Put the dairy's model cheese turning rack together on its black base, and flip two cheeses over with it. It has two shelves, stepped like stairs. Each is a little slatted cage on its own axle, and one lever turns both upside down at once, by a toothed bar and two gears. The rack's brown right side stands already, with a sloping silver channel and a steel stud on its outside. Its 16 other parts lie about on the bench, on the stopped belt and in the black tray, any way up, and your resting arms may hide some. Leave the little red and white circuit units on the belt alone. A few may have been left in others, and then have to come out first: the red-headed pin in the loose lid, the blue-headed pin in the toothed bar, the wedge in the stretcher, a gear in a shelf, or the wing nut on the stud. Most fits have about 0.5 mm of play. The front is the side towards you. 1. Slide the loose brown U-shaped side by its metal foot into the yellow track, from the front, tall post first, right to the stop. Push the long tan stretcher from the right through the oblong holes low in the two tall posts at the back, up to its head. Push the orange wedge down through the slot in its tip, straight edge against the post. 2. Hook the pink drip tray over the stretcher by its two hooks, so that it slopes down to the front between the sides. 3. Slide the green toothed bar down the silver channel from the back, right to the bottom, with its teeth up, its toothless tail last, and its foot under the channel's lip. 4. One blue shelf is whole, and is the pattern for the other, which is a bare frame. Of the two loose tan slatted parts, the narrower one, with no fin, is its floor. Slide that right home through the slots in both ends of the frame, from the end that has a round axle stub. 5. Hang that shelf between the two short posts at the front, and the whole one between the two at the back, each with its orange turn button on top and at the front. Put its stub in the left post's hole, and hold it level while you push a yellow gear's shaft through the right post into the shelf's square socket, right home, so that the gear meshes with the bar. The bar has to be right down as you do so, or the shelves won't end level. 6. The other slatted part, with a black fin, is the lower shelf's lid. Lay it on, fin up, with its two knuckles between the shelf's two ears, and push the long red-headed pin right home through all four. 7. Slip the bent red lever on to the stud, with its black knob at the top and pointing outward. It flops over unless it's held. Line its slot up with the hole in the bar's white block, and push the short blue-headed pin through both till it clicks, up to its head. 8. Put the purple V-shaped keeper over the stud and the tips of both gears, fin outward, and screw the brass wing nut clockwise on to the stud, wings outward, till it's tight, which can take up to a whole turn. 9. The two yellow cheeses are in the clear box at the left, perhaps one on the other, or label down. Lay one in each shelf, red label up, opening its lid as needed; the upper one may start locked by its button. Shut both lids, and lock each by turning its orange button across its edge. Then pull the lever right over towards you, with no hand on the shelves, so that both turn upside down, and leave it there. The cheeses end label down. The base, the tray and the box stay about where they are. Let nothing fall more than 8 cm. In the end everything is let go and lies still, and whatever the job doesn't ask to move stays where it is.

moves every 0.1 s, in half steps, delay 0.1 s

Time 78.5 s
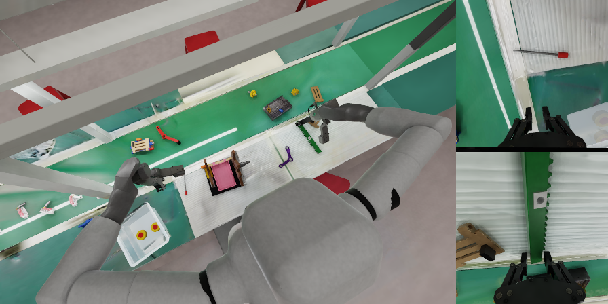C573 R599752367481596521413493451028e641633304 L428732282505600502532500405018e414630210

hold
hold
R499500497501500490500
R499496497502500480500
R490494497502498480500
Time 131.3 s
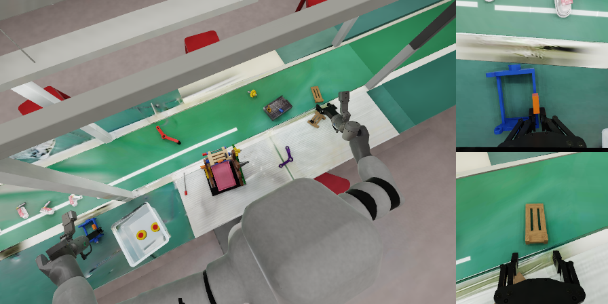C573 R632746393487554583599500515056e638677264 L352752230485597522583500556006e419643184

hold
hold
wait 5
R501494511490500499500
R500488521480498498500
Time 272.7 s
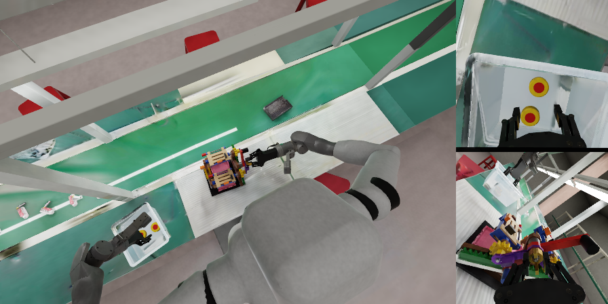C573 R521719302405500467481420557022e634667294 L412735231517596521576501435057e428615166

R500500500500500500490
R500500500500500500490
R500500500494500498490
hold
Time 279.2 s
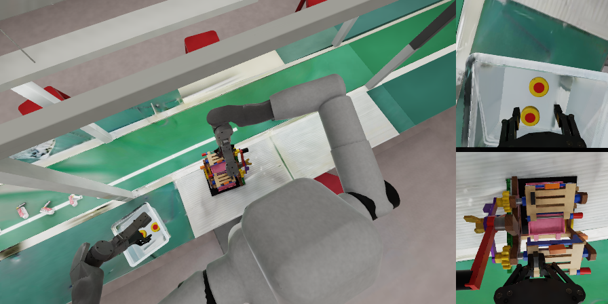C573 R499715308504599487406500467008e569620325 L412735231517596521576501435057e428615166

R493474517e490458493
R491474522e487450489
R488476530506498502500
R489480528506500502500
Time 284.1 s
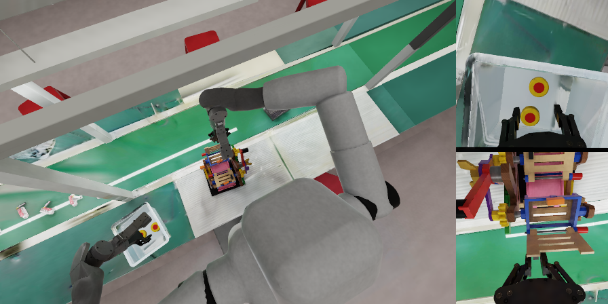C573 R493709324502600493406500466015e561607321 L412735231517596521576501435057e428615166

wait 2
R500490500
R499478502
R499464502
R499456504
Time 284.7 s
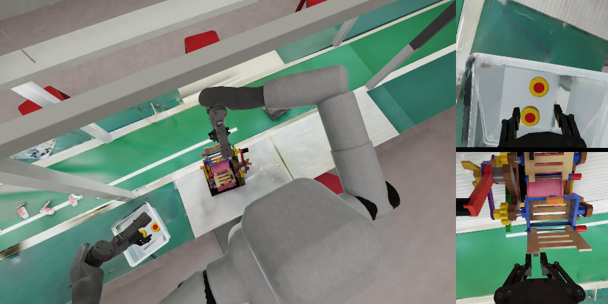C573 R493706325502600493406500466015e562606320 L412735231517596521576501435057e428615166

R497472503
R497490501
hold
hold
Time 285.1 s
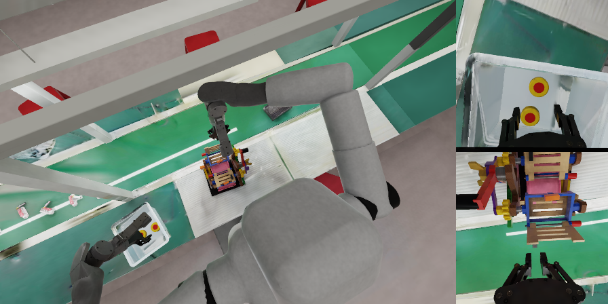C573 R492702325502600493406500466015e563603320 L412735231517596521576501435057e428615166

R502482486501500498505
R503466471503498499505
R507474444503498499500
R516490421499498497500
R526524403497498497500
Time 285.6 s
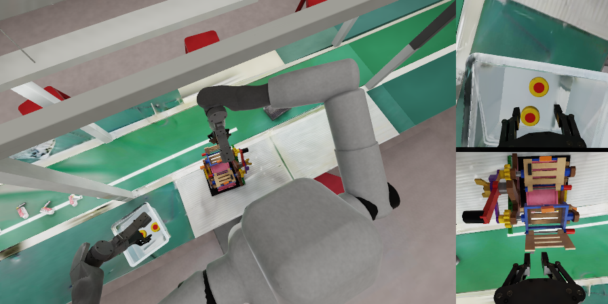C573 R494698316504600494406501465018e563600319 L412735231517596521576501435057e428615166

R528550398496498499500
R534570398494498498500
R536580405492500498500
R539580424493500496500
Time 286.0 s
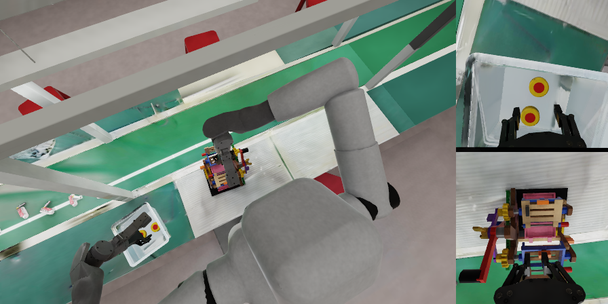C573 R499708297504600491406500465018e563601319 L412735231517596521576501435057e428615166

R537574442494502498500e498558518
R530558463e510556520
R525542472494502500500
R512520487
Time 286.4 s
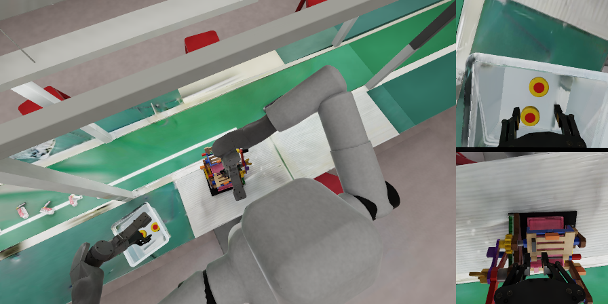C573 R505721287505599488406500465018e562609321 L412735231517596521576501435057e428615166

R505508497
hold
hold
R497512501
R497520501
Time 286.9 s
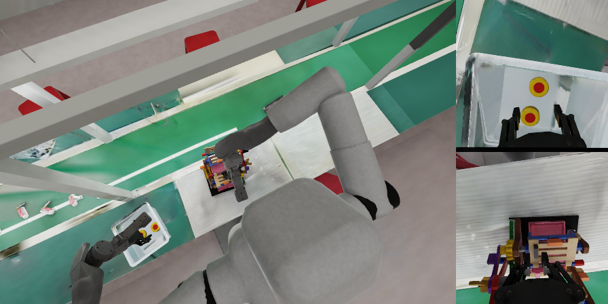C573 R506723286504599487406500466018e563611322 L412735231517596521576501435057e428615166

R500526500
R499530497
R501522498e502532507
R501512498e508528507
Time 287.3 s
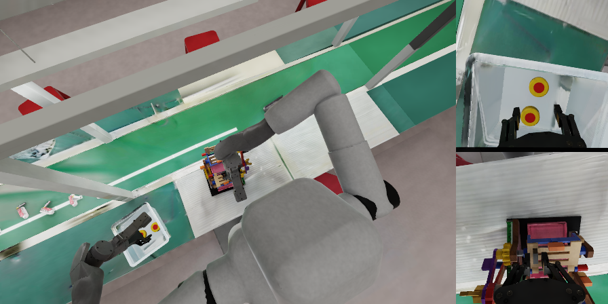C573 R506727286504599487406500465018e562614322 L412735231517596521576501435057e428615166

R499506496498502499495
R501502498500502500495
R500500500500500500495
R500500500500500500495
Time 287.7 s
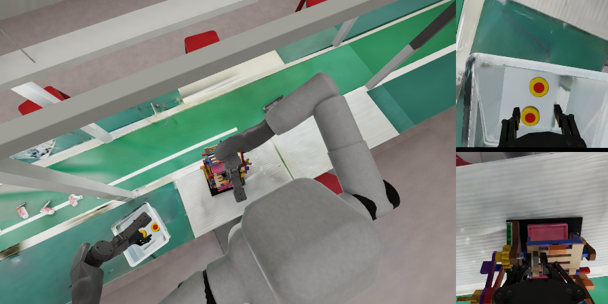C573 R506729286505599487406500466015e562617323 L412735231517596521576501435057e428615166

R500500500500500500495
R500500500500500500495
R500500500500500500495
R500500500500500500495
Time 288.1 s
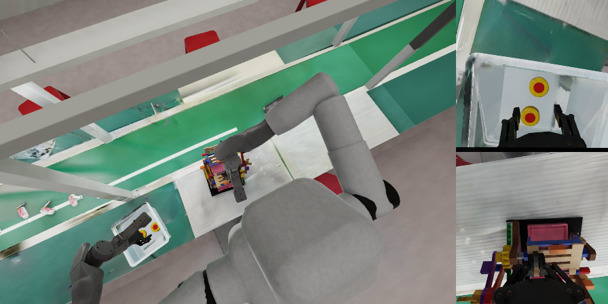C573 R506729286505599487406500466008e562617323 L412735231517596521576501435057e428615166

R500500500500500500495
R500500500500500500495
R500500500500500500508
hold
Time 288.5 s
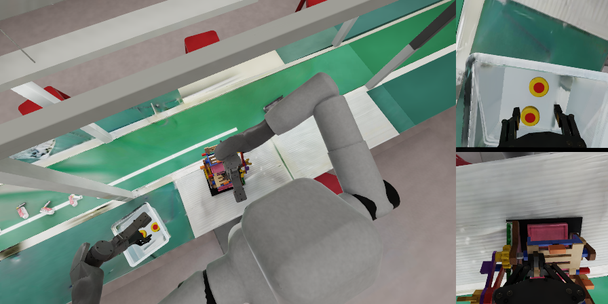C573 R506729286504599487406500466008e562617323 L412735231517596521576501435057e428615166

hold
hold
R498490506504500501500
R496480511506502502500
R492476518508502502500
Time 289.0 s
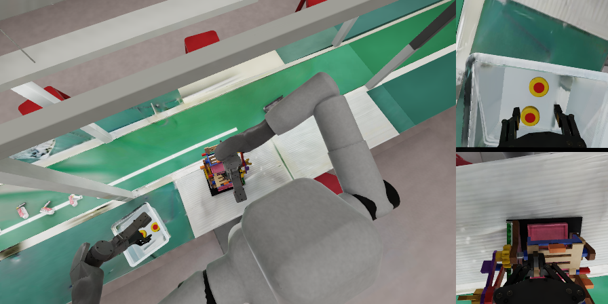C573 R506728286504599488406500466008e563617323 L412735231517596521576501435057e428615166

R490476524510502503500
R490480526510500503500e511494504
R489482528508500502500e511498504
R490486524505502504500
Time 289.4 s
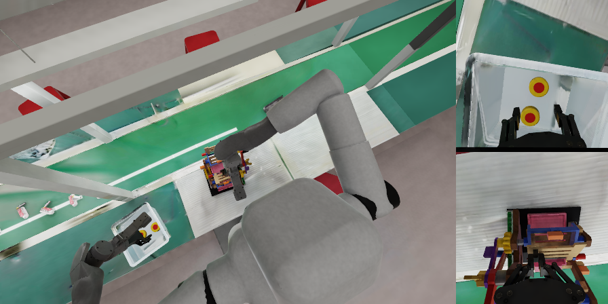C573 R505723290503600493406500466008e564614323 L412735231517596521576501435057e428615166

R489488528507502504500
R487490534510500503500
R487494534510500503500
R488498530508500502500
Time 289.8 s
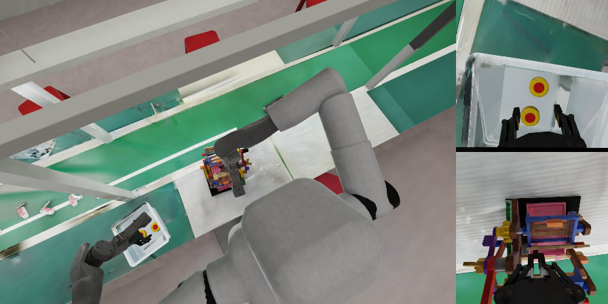C573 R503722295501600497406500466008e565613323 L412735231517596521576501435057e428615166

R492500525506502502500
R493502521
R495502515
R496502513504500501500
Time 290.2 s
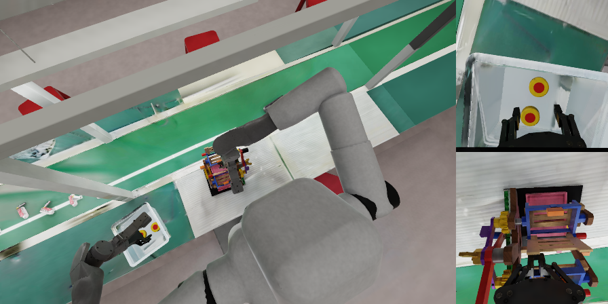C573 R502722299500600500406500467008e565613323 L412735231517596521576501435057e428615166

R494502511
R494504511504500501500
R496504513
R496504513504500501500
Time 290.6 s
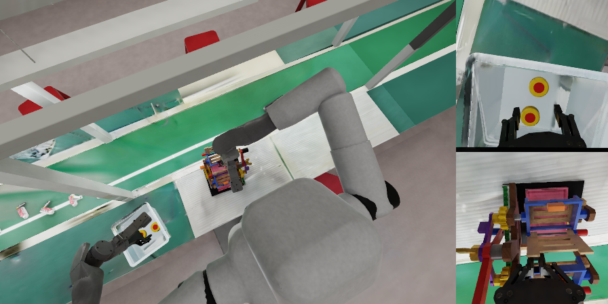C573 R501722301499600502406500467008e564613323 L412735231517596521576501435057e428615166

R497504510
R498502506
R499502504
hold
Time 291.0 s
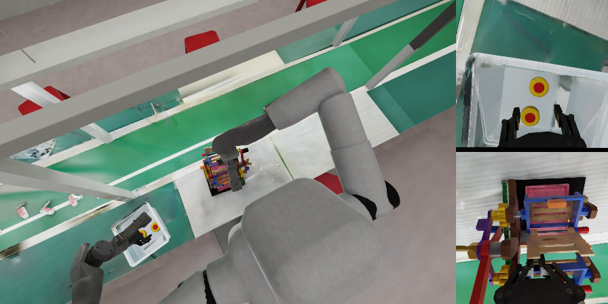C573 R500722302499600503406500467008e564613323 L412735231517596521576501435057e428615166

hold
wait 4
R499500504502500501514
R499500504502500501506
hold
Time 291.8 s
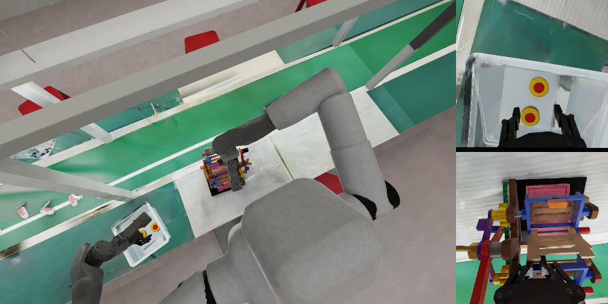C573 R501723302499600504406501467013e564613323 L412735231517596521576501435057e428615166

R496498501
R496498501
R496498501
R496500501
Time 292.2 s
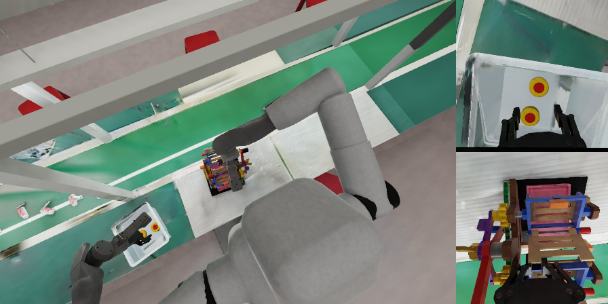C573 R501723302499600504406501467014e564613323 L412735231517596521576501435057e428615166

R497488501
R497474501
R498462499
R500456500
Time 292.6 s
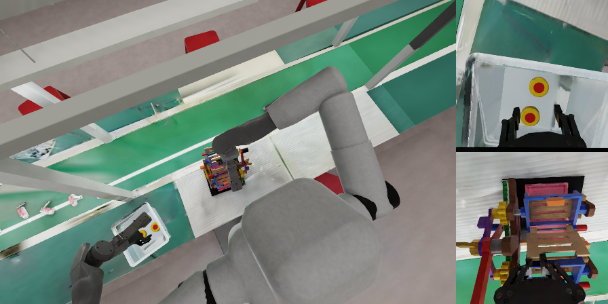C573 R500720302499600504406500467013e564611323 L412735231517596521576501435057e428615166

R503472499
R503490499
R505498497
R505498497
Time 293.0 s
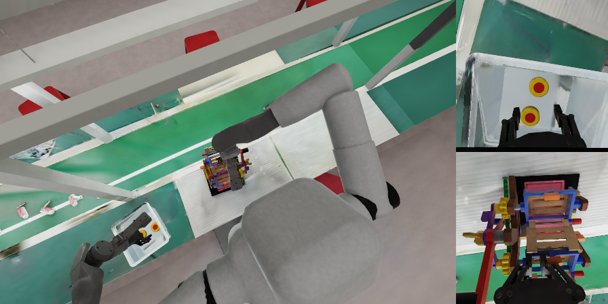C573 R500715302498600505406500467013e566608322 L412735231517596521576501435057e428615166

R505500497
R505500497
R503500497
R503500497
R505500497
R505500497
R503500497
R503500497
R505500497
R505500497
R503500497
R503500497
R505500497
R505500497
R503500497
R503500497
R505500497
R505500497
R503500497
R503500497
R505500497
R506500495 L492500498499508504500
R506500495 L485498495498516506500
R503500497 L477498493496526505500
R503500497 L468498488496532507500
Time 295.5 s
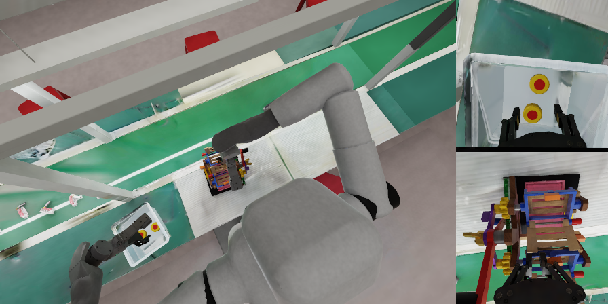C573 R500715302498600505406500467013e566608322 L410734230516597518569502428057e428615166

R505500497 L460498487495536509500
R505500497 L457498484494540511500
R503500497 L462498488495536509500
R503500497 L468500488494530506500
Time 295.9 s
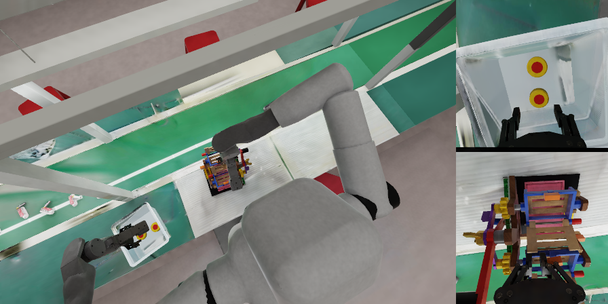C573 R500715302498600505406500467013e566608322 L402734227513599510547503412057e426617168

R503500497 L477500493494522505500
R505500497 L483500495497516503500
R505500497 L490500497499508502500
L496502499
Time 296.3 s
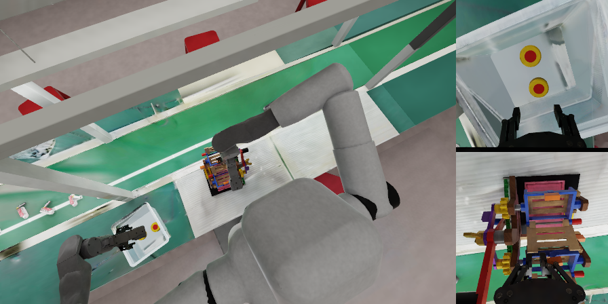C573 R500715302498600505406500467013e566608322 L398734226511599505533501405057e425618169

hold
hold
hold
hold
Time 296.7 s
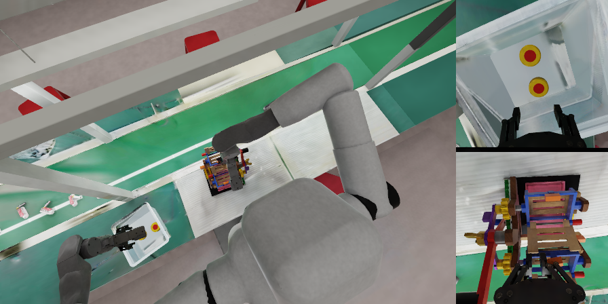C573 R500715302499600504406500467013e566608322 L398734226511599505532501405057e425619169

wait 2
L503512499
L504522499
L512536495
L512544495
L514548494
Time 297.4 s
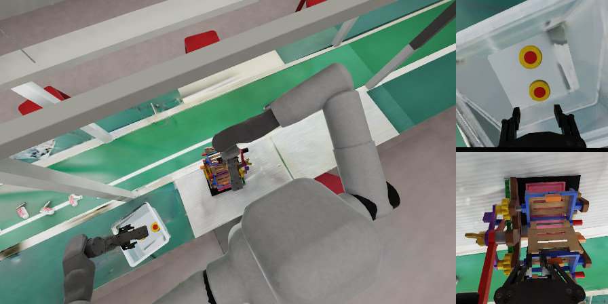C573 R500715302499600504406500467013e566608322 L399739226511599506532502405057e424620170

L513548493
L512546495
L509544497
L507530498
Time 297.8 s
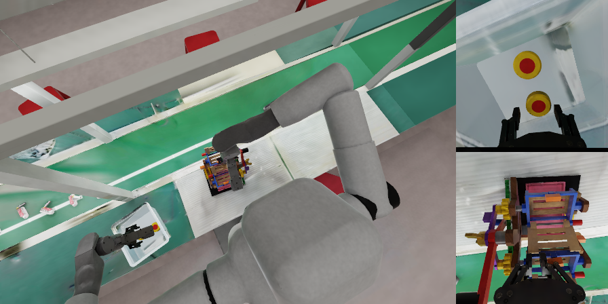C573 R500715302499600504406500467013e566608322 L401749226511599505532502405057e422625173

L503518497
L501508498498500499460
L501504498498500499460
L501500498500500500460
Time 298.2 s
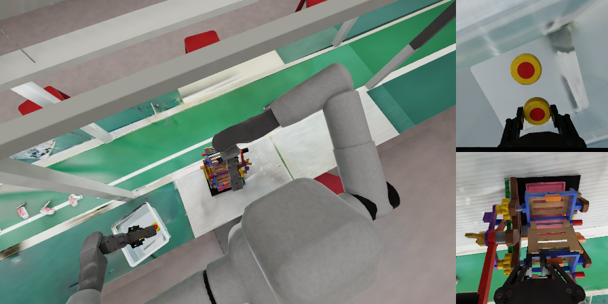C573 R500715302499600504406500467013e566608322 L401752226511599505532501405044e422627174

L501500498500500500460
L501500498500500500460
L501500498500500500460
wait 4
R498484512499494496500 L503480499
R499468525500490492500 L503462499
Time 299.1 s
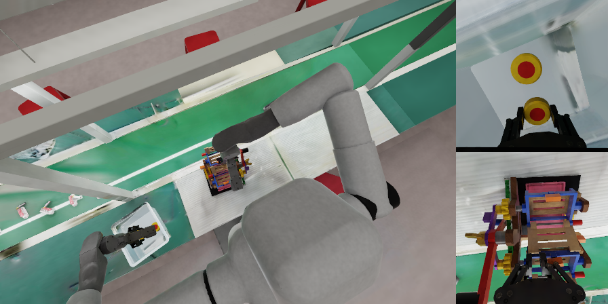C573 R501715302500600504406501466013e566608322 L401752225511599505532501405043e422626174

R501452551505486491500 L507438511503506497490
R513446565506482489500 L515426519506512495490
R542454580504494495500e545456497 L525408533513520493490
R570468585e578460504 L537396543516528488490
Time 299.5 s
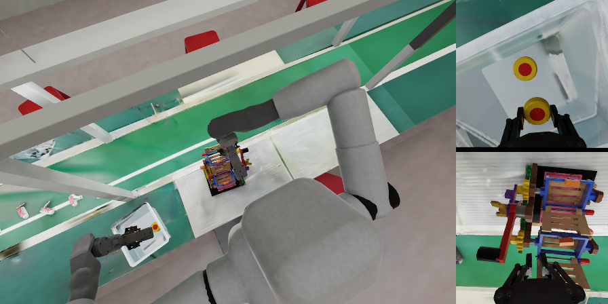C573 R504706312507600506411509456013e570603322 L404739226515599506526502404043e424620170

R598480569500512506500 L546396554518534489490
R608488542499518510500 L552402562520538490490
R598494508497514510500 L566428575520542490490e501492503
R581496482497510510500 L576450585521546494490e486510517
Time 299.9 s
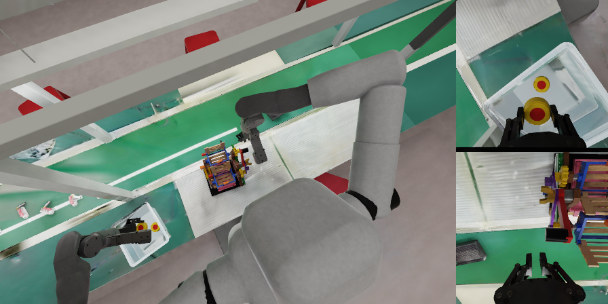C573 R524702323503600505407505463013e590598322 L415720237526596513502513401043e428615166

R555498471500508508500 L590474587517550493490
R534500473501504504500 L591482590513550493490
R513502485 L590486595513548493490
R503502497 L590486595514548496490
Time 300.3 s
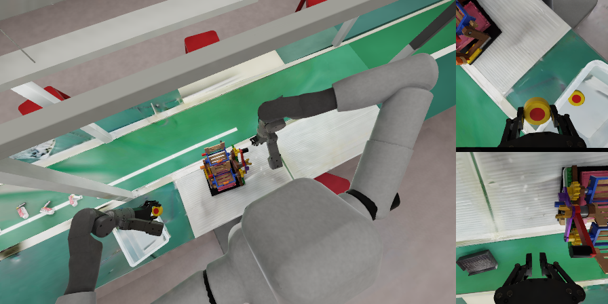C573 R534702318499600504406501466013e604598320 L432715254535593512469523408043e423624173

L591486596511548497490
L594484595509548499490
L591480596506546500490
L588478593501546503490
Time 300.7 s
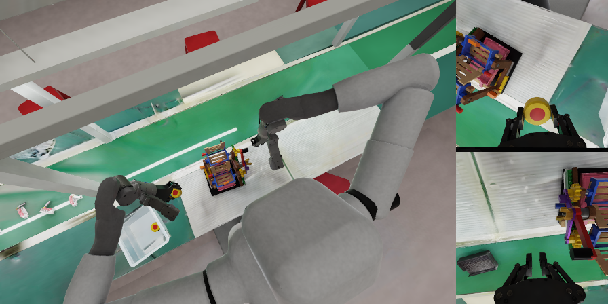C573 R534702318499600504406501466013e605598320 L451713272539592503440528425043e417639191

L587474590498544508490
L583472591496544513490
L583470589495540517490
L582472587493536521490
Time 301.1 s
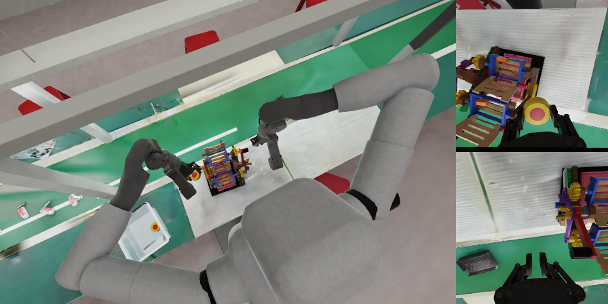C573 R534702318499600504406500466013e605598320 L470709289534593489419523446043e417636223

L581478582494530525490
L576484578495526528490
L560496561495520523490
L543506549496514520490e588456580
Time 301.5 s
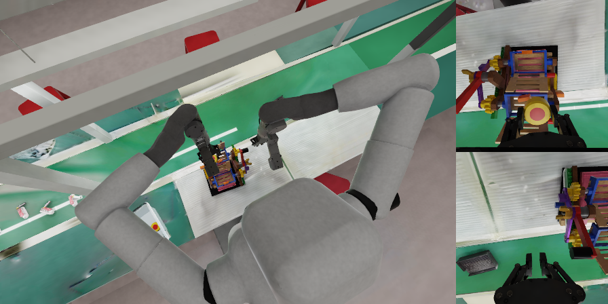C573 R534702318499600504406500466013e605598320 L487706305516596479407507464043e431622253

L519520527499506510490
L503528511
L496520501
L501506498e509488505
